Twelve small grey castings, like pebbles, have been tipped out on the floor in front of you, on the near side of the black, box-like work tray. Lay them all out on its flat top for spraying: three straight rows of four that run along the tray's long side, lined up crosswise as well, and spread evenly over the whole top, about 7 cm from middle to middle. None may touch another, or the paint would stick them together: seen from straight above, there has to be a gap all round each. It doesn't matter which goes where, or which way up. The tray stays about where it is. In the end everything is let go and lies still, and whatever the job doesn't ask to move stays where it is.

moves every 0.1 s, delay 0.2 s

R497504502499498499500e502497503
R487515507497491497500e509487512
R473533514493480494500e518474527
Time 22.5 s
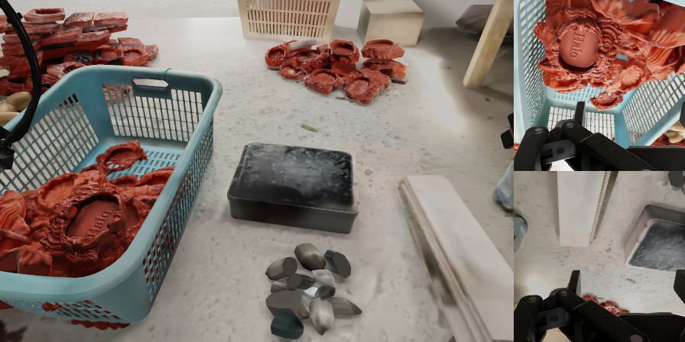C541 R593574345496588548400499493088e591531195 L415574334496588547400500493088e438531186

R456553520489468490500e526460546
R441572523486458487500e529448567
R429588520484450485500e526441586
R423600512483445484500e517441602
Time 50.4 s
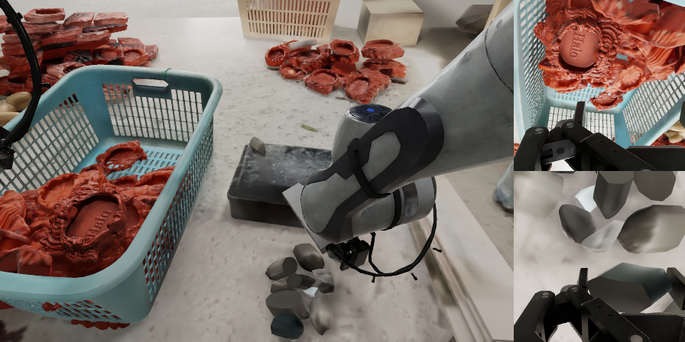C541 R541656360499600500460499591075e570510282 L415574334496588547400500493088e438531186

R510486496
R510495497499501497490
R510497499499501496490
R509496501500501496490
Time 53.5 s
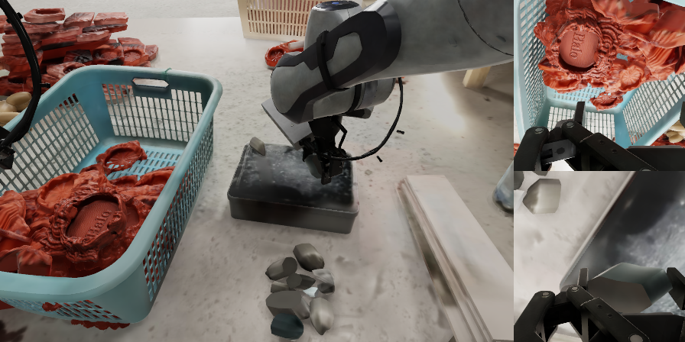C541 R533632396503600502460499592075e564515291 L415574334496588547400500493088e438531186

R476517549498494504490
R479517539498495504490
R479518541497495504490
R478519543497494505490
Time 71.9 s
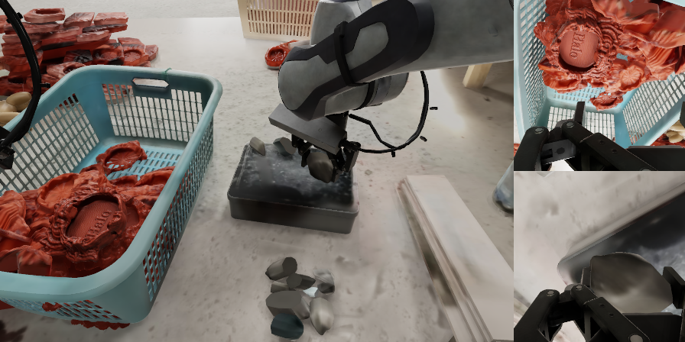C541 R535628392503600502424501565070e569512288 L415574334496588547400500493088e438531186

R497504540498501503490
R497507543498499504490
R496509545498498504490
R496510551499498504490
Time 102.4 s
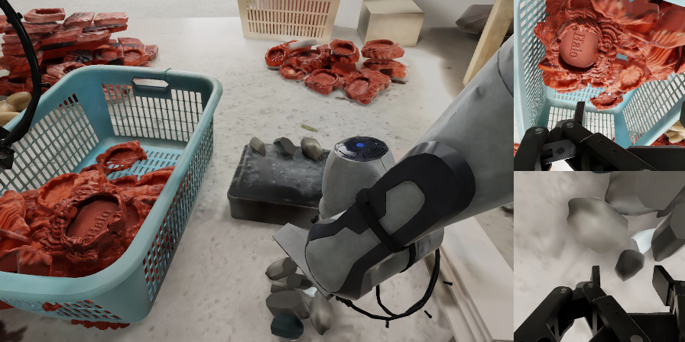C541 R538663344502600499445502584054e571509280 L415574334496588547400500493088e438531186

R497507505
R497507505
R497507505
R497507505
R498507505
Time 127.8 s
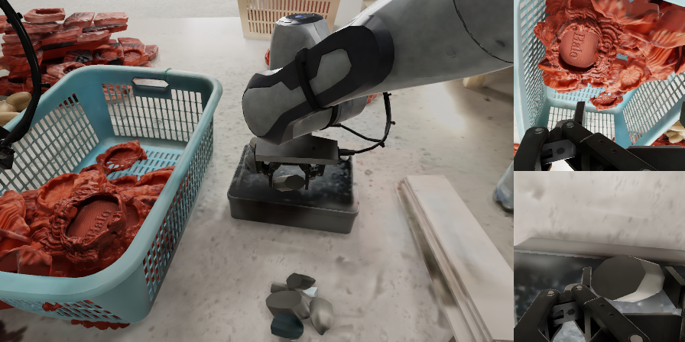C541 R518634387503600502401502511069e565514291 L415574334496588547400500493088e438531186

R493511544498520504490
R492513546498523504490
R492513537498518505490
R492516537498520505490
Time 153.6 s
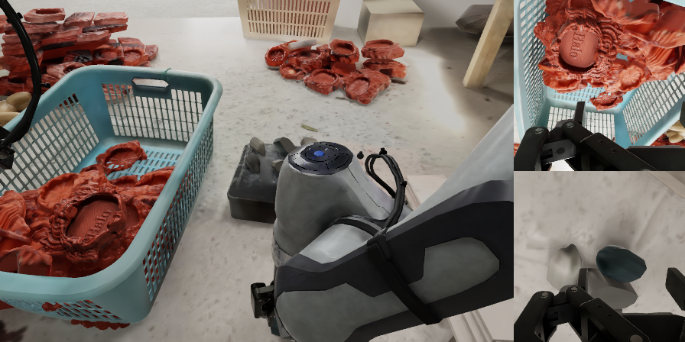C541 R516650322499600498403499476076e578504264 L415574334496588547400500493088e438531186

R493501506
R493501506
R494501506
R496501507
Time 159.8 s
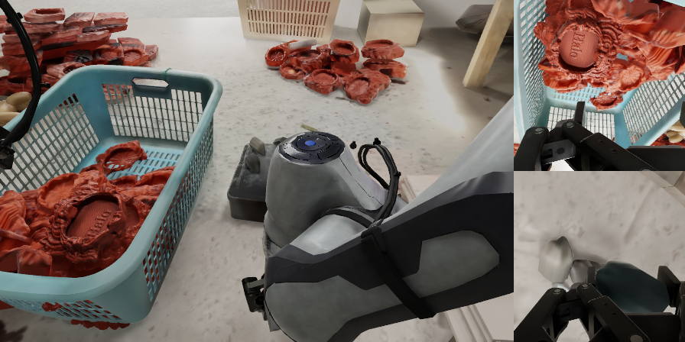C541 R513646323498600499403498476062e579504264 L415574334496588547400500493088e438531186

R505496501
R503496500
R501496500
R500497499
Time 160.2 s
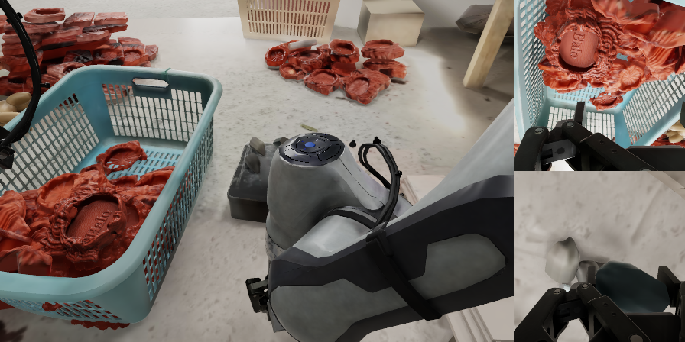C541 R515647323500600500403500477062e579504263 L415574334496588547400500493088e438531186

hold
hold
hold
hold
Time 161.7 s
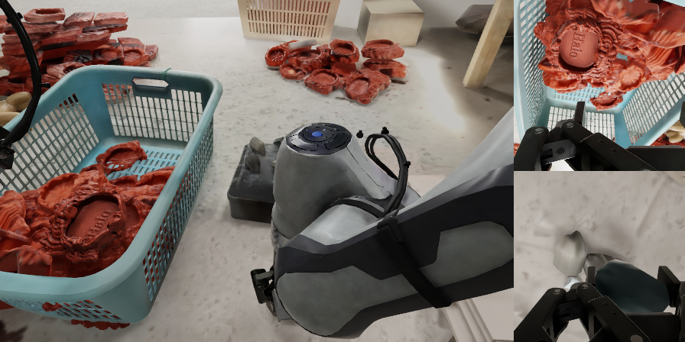C541 R517644327500600500402500478062e581504263 L415574334496588547400500493088e438531186

R517484539
R517485540
R519487545
R520489547
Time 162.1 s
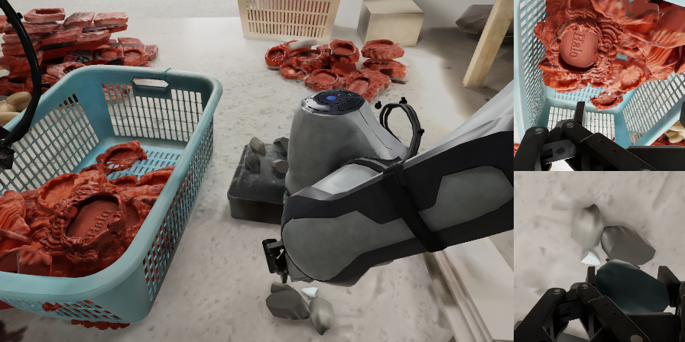C541 R522639338500600500402500479062e582504264 L415574334496588547400500493088e438531186

R521492550
R515497540
R514501541499498498490
R514503543498498498490
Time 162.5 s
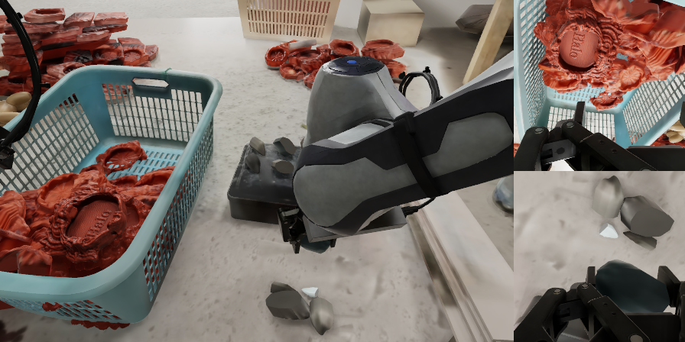C541 R528634349499600501402499479062e583504265 L415574334496588547400500493088e438531186

R517504549498498499490
R514505542498497499490
R514506544498498499490
R513508544
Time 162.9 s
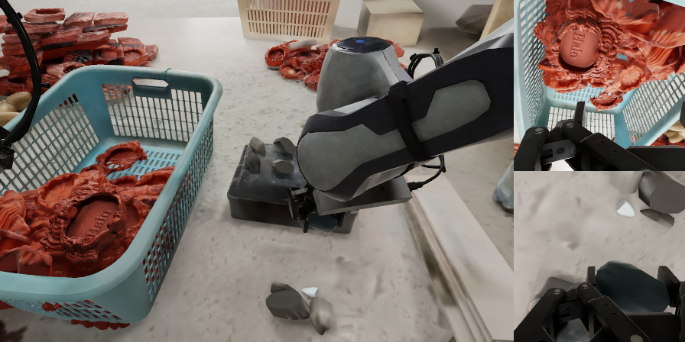C541 R532632359500600502402500479062e581505269 L415574334496588547400500493088e438531186

R514508548
R510508540498498501490
R510509541497498501490
R510510543497498502490
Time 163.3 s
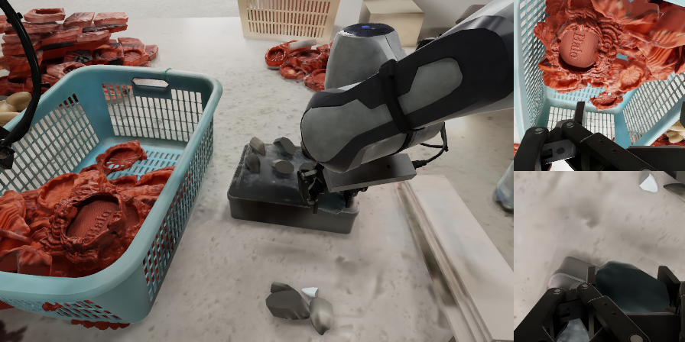C541 R538632370502600502402502479062e578506275 L415574334496588547400500493088e438531186

R511510548497499502490
R508510540497499503490
R509511542497499503490
R509511544497499503490
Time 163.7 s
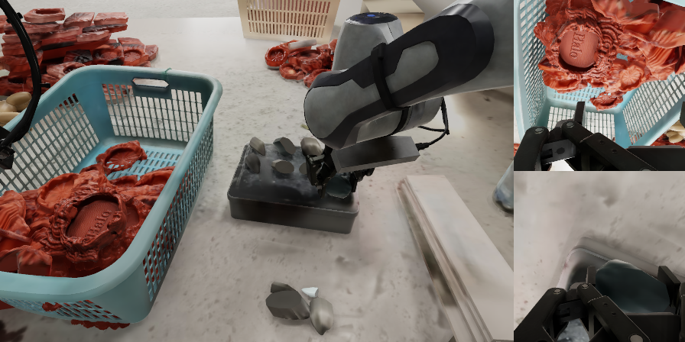C541 R543632381502600502402503478062e575508281 L415574334496588547400500493088e438531186

R511511547497498503490
R513513551498498502490
R513516553498498502490
R509517545498499503490
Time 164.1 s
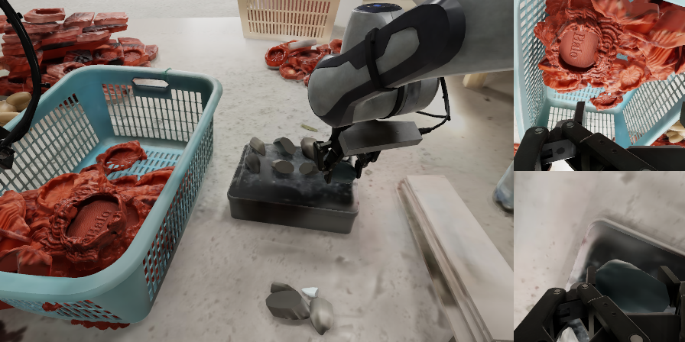C541 R548632391502600502402503478062e573511288 L415574334496588547400500493088e438531186

R505525538497499503490
R502529530497498503490
R499531525497498503490
R496527519498498504490
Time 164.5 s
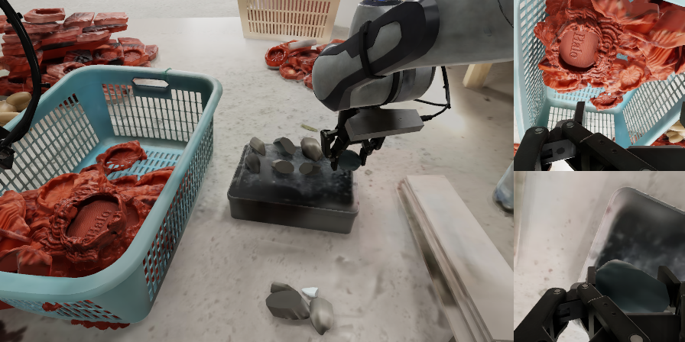C541 R553634402503600502402503479062e570515295 L415574334496588547400500493088e438531186

R494525515498498504490
R493524512499498504490
R493523510499498504490
R493523510499498504490
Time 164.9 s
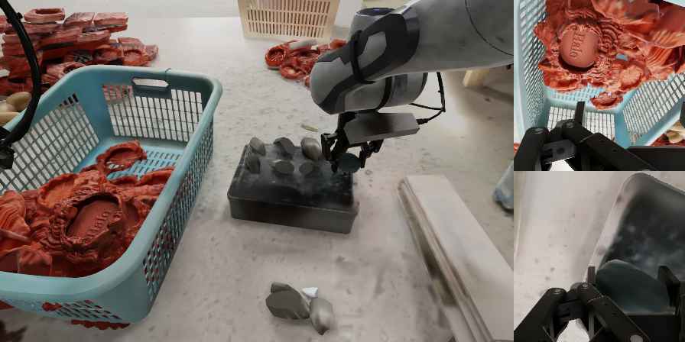C541 R554639406504600501402504479062e568519300 L415574334496588547400500493088e438531186

R493522511500498505490
R492522511500499505490
R492522511500499505490
R492522510500498505490
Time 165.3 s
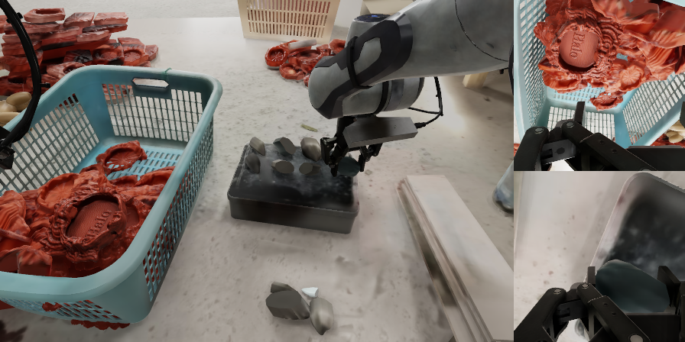C541 R554642406504600500402504478062e568520302 L415574334496588547400500493088e438531186

R492519510501498505490
R492517510501498505490
R492515509500499504490
R492514508500499504490
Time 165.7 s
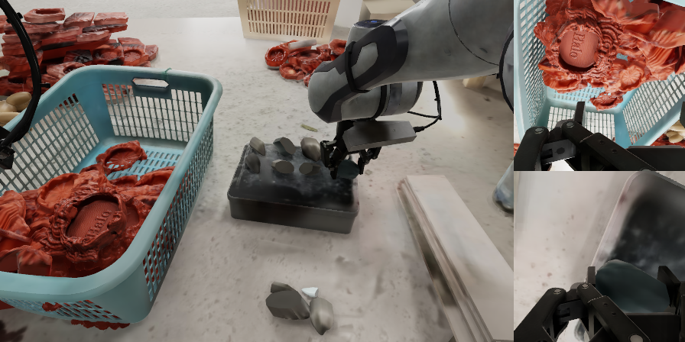C541 R554644406504600500402504478062e567521303 L415574334496588547400500493088e438531186

R492513508500499504490
R492513508500499505490
R493512508500499504490
R496510507
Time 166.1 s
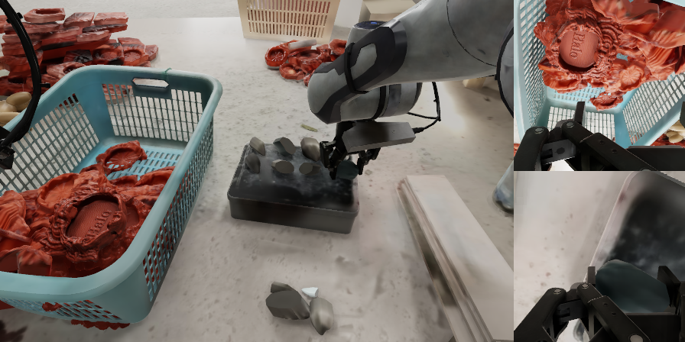C541 R554645406503600500402503478062e567522303 L415574334496588547400500493088e438531186

R498505505
R498501502
R498497500
R499496498
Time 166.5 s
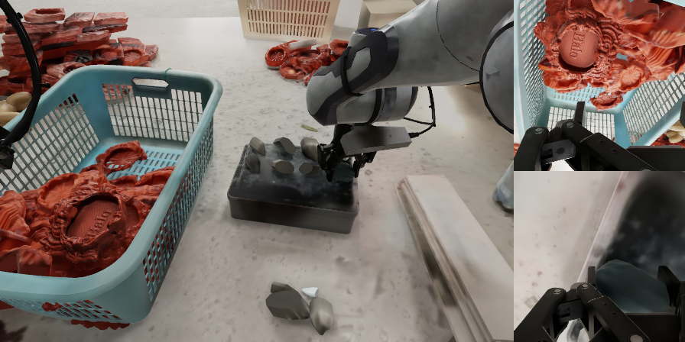C541 R553648408500600500403500478062e567524306 L415574334496588547400500493088e438531186

R500497497
R500497497
R500498496
R500498496
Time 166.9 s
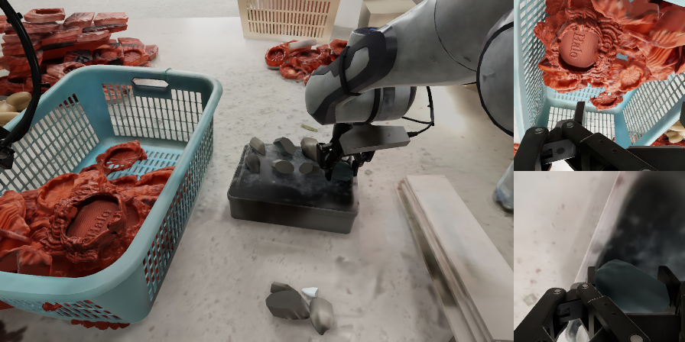C541 R552648409500600500403500477062e566524306 L415574334496588547400500493088e438531186

R500498496
R500498496
R500498496
R501498496
R501499496
R501500496
R500500498
hold
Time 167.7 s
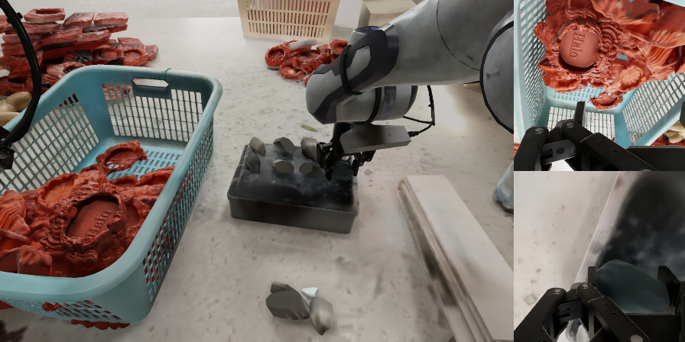C541 R552647409500600500403500478062e567524306 L415574334496588547400500493088e438531186

hold
hold
R500500500500499500525
R500500500500499500525
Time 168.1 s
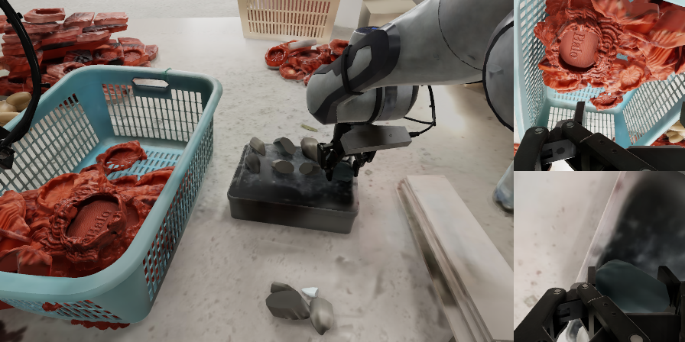C541 R552647408500600500403500478062e567523306 L415574334496588547400500493088e438531186

R500500500500500500525
R500500500500500500518
R500500500500500500506
hold
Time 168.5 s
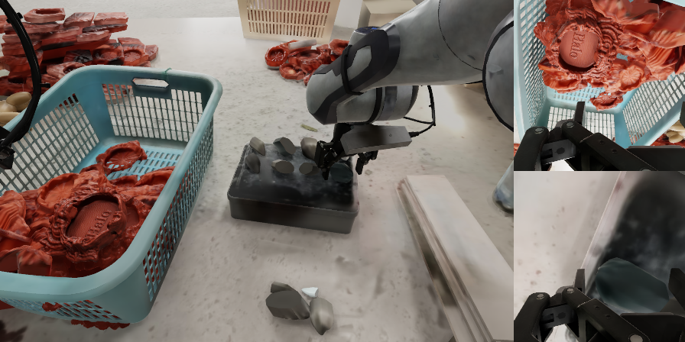C541 R552647408500600500403500477084e567523305 L415574334496588547400500493088e438531186

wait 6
R500492500
R500483500
R500470500
R501460500
R500458495500493499500
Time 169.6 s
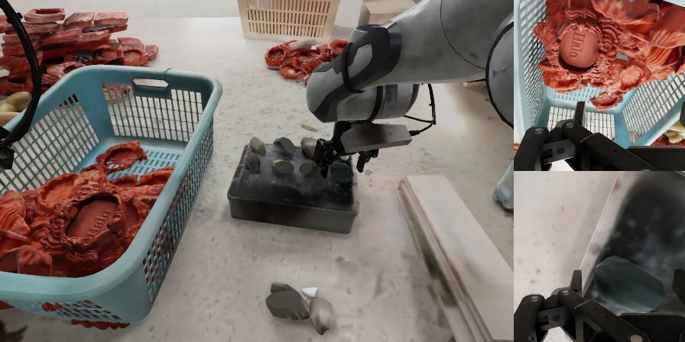C541 R552645408499600500403499477086e567522304 L415574334496588547400500493088e438531186

R499460491500486498500
R494474479500481497500
R491488468501480496500
R491499463501482495500
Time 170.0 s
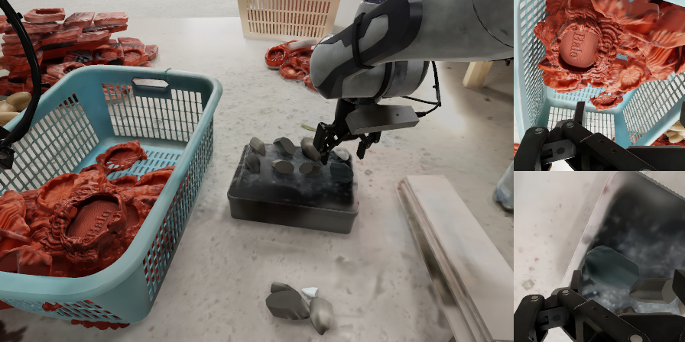C541 R549634406496600500405496470086e570518299 L415574334496588547400500493088e438531186

R489506458501484496500
R488507458502484496500
R488507458503484497500
R492504467503487497500
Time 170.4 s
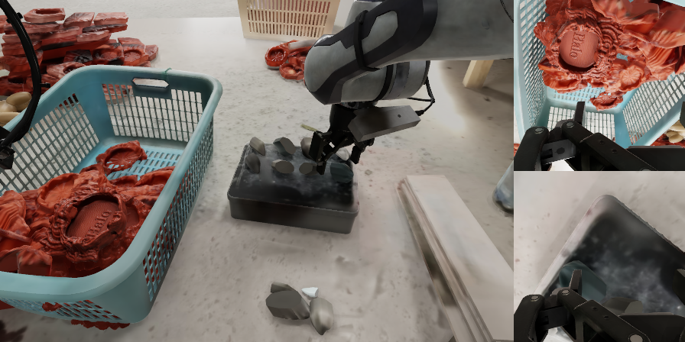C541 R545632395497600497411496454086e571514293 L415574334496588547400500493088e438531186

R491503467503487497500
R491502466504486497500
R488503463504485497500
R491503470504488497500
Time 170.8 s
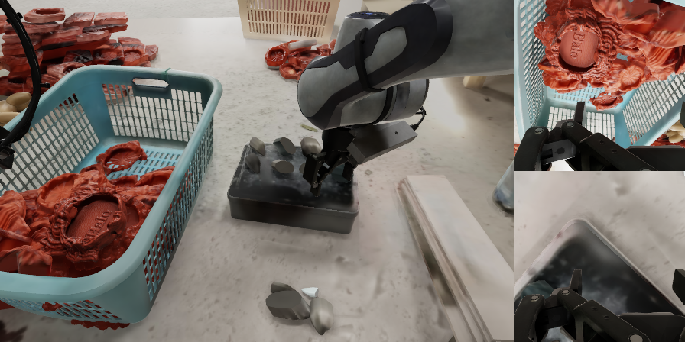C541 R540634383497600497418496443086e573511286 L415574334496588547400500493088e438531186

R490503469504487497500
R489502468504486498500
R487503465504485498500
R490502471504487498500
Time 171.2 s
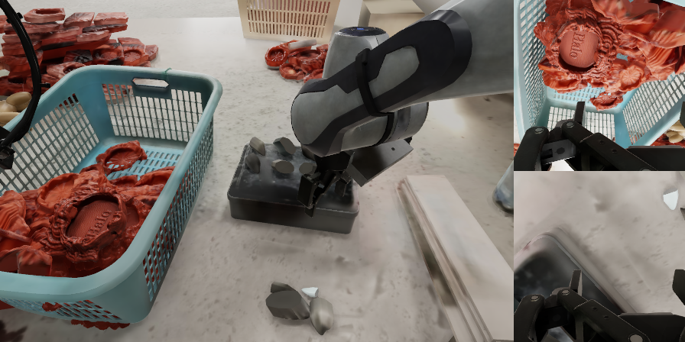C541 R535636372498600497425496434086e574508281 L415574334496588547400500493088e438531186

R489502470504487498494
R489502469504486498494
R486503466504485498495
R489502473505487498500
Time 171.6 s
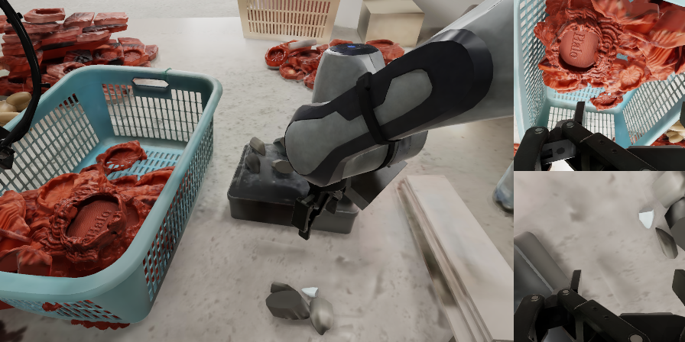C541 R530638361498600496434496425083e576506276 L415574334496588547400500493088e438531186

R488504472505487498500
R488507471505486499500
R487509469504485499500
R490507477504487499500
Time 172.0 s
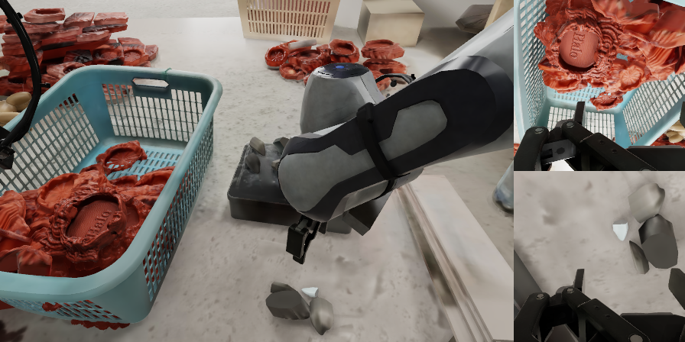C541 R526640350499600496444496417081e577505271 L415574334496588547400500493088e438531186

R491508481504492499500
R493509487504495499500
R494510490504497499500
R494509492504498499500
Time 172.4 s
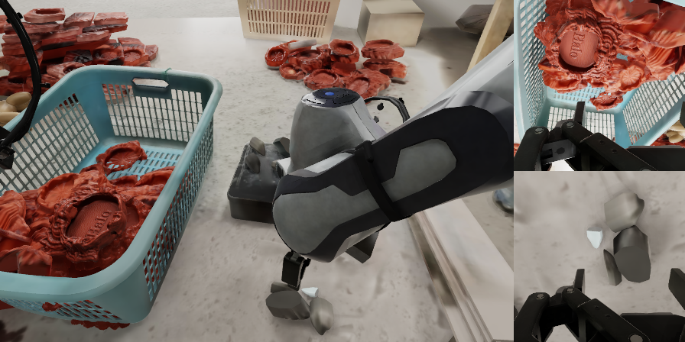C541 R522644340499600496453496412081e577505269 L415574334496588547400500493088e438531186

R494508495504500499500
R494507498504500499500
R494507500504501499500
R494508501504501499500
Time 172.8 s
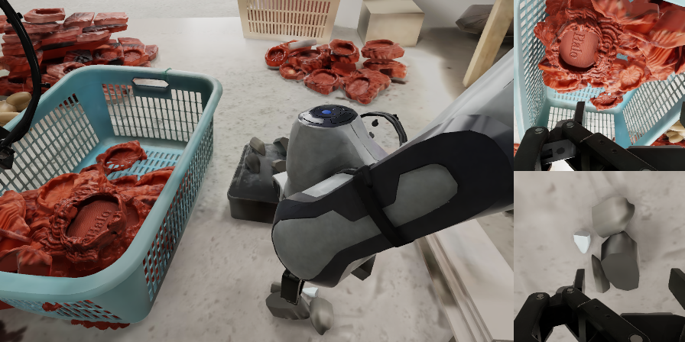C541 R521647336500600497456497410081e577505269 L415574334496588547400500493088e438531186

R494509502504501499500
R494510502503501499500
R494510503503501499500
R495509505503501499500
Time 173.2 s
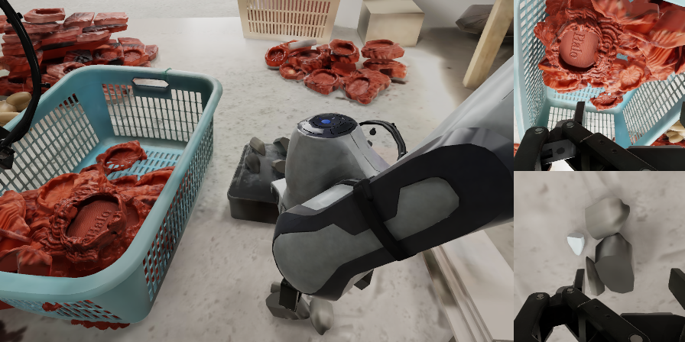C541 R521648334499600497456497410081e576505268 L415574334496588547400500493088e438531186

R495507506503501499500
R495506507503501499500
R494504507503501499500
R494504507503501499500
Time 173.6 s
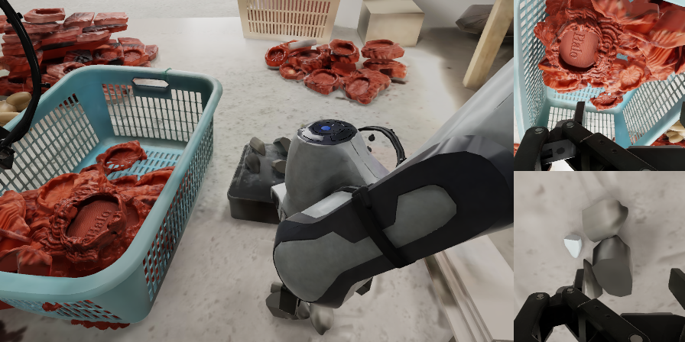C541 R521650333499600498456498410081e576505269 L415574334496588547400500493088e438531186

R494504507503501499500
R496504506
R497503505
R499502505
